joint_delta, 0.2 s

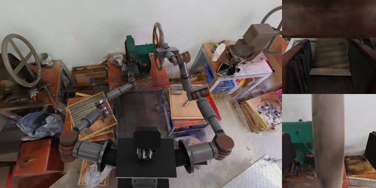R joints -16 88 76 -79 3 94 17, 711 -138 661, 85 11 -51, 13 -99 0, 71. L joints -142 -98 144 -47 23 65 -80, 795 141 355, 87 14 -47, 15 -99 0, 34. Camera -127 24 1508, 47 0 -88, 1 -100 0

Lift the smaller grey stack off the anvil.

R506502501502500509499501 L502501501490499508502466
